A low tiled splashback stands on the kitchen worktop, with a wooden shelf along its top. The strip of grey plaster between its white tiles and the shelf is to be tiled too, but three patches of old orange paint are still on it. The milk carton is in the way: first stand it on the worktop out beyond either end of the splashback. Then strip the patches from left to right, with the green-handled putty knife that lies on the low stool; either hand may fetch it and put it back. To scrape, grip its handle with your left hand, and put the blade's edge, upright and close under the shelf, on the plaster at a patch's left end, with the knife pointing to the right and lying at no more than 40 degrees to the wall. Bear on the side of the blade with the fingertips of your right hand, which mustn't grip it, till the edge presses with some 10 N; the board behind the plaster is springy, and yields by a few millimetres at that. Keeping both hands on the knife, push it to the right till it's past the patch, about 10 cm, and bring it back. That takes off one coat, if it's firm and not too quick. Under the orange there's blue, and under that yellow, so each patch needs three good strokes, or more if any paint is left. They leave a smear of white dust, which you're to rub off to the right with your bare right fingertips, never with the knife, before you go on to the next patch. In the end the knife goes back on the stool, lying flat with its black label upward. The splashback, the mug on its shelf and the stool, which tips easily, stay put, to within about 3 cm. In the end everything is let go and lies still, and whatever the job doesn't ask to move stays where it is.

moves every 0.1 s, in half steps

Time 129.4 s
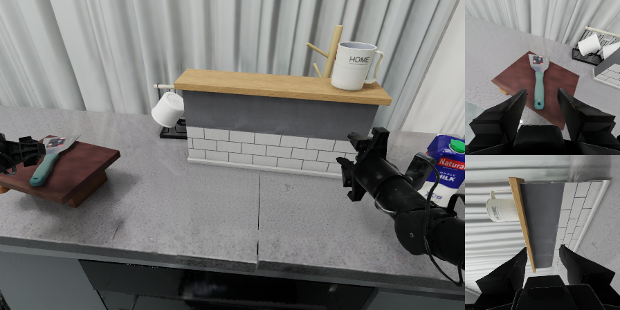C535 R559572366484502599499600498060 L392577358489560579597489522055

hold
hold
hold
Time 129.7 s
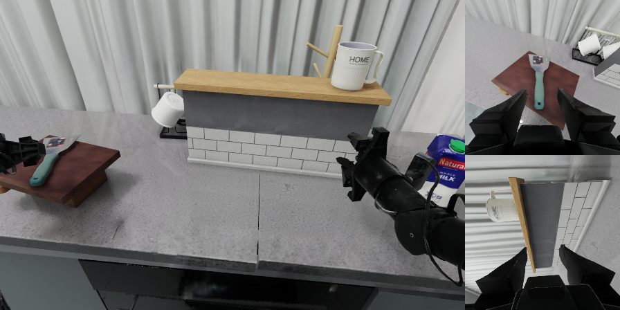C535 R559572366484502599499600498060 L392577358489560579597489522055

done
